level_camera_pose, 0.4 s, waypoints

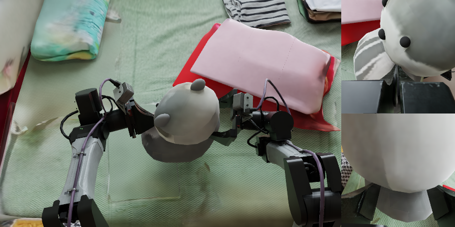R 21 734 371, -99 -11 12, 14 -13 98, 87. L -122 709 368, 95 13 29, 32 -36 -88, 0. Camera 960, -10 87 47, 99 12 0
R505683343401489512514487598087 L469677342595513529532464412000

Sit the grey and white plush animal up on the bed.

R507694345402491516516505599087 L476683347596515522527460412000
